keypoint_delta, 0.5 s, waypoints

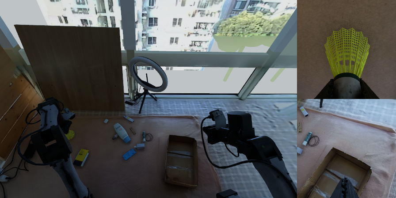R 284 590 363, -33 68 65, 93 11 35, 2. L -480 805 462, -9 100 2, 97 9 -21, 25. Camera 902, 3 73 68, 100 -3 0

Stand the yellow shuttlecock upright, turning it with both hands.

R513523504531525488541522485 L506509489513496474522504473
